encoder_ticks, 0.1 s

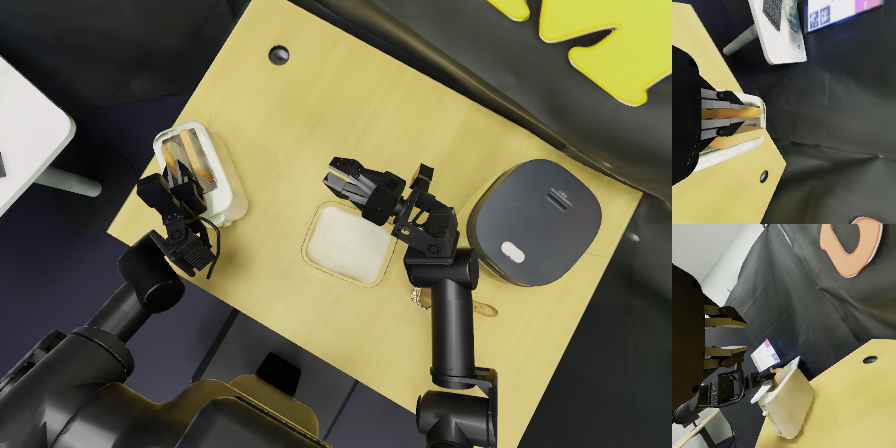R joints -28 -13 36 -76 -173 43 -48, 425 114 343, -2 100 0, -60 -2 -80, 31. L joints 41 22 4 -133 45 11 68, 286 432 199, 52 71 -47, 81 -59 0, 13. Camera 297 39 1029, 7 4 -100, 50 -87 0
1734,1904,2458,1182,83,2540,1504,31,2515,2296,2094,531,2555,2176,2823,13

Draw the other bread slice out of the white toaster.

1734,1904,2458,1182,83,2540,1504,32,2523,2310,2120,479,2587,2212,2853,11
